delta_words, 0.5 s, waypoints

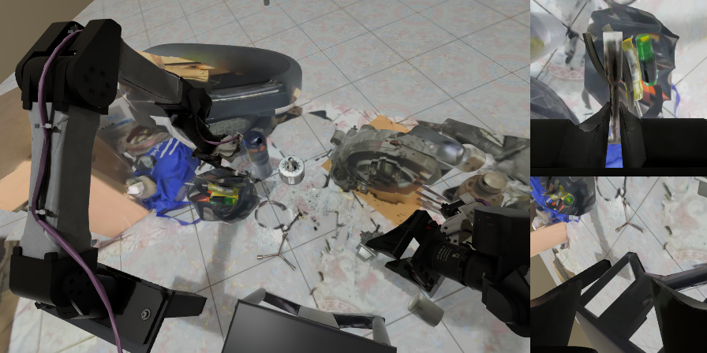R 168 536 99, -48 71 51, 57 70 -43, 76. L -239 603 394, 32 92 -23, -45 -7 -89, 10. Camera 821, -13 86 49, 99 15 0

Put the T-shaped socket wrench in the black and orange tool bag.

R right 0 tipaway 0 close 1 L left 13 down 11 near 1 ccw 8 tipleft 2 close 10
